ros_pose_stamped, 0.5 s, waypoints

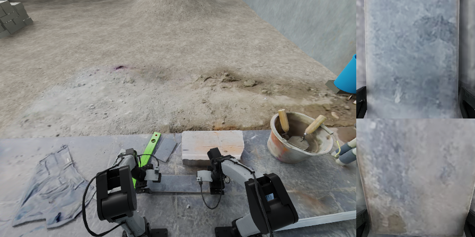R 226 -129 15, -2 9 -100, 100 -3 -3, 98. L 242 199 16, -5 -41 -91, -100 5 3, 98. Camera -46 44 868, 66 0 -75, -2 -100 -2
right_pose: {position: {x: 0.2255, y: -0.1294, z: 0.0148}, orientation: {x: -0.718, y: -0.694, z: -0.024, w: 0.042}}
right_gripper: {position: 0.0977}
left_pose: {position: {x: 0.2422, y: 0.1989, z: 0.0159}, orientation: {x: 0.674, y: -0.708, z: 0.133, w: 0.162}}
left_gripper: {position: 0.0979}

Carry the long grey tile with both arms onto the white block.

right_pose: {position: {x: 0.2254, y: -0.1294, z: 0.0142}, orientation: {x: -0.718, y: -0.694, z: -0.029, w: 0.038}}
right_gripper: {position: 0.0982}
left_pose: {position: {x: 0.2387, y: 0.2005, z: 0.0141}, orientation: {x: 0.676, y: -0.705, z: 0.140, w: 0.159}}
left_gripper: {position: 0.0982}
